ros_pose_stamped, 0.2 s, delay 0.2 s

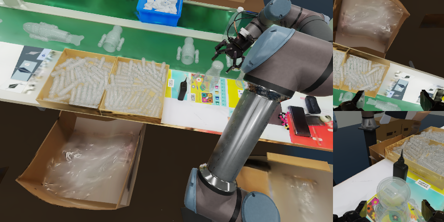R 590 -430 142, -34 69 -64, 90 44 0, 88. L 377 370 423, 49 1 -87, -2 100 0, 88. Camera 75 2 757, 45 -19 -87, -21 -97 11
right_pose: {position: {x: 0.5898, y: -0.4295, z: 0.1424}, orientation: {x: -0.481, y: -0.767, z: -0.224, w: 0.361}}
right_gripper: {position: 0.0876}
left_pose: {position: {x: 0.3767, y: 0.3700, z: 0.4232}, orientation: {x: -0.010, y: 0.968, z: 0.004, w: 0.252}}
left_gripper: {position: 0.0876}

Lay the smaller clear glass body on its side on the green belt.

right_pose: {position: {x: 0.5808, y: -0.4119, z: 0.1281}, orientation: {x: -0.481, y: -0.767, z: -0.224, w: 0.360}}
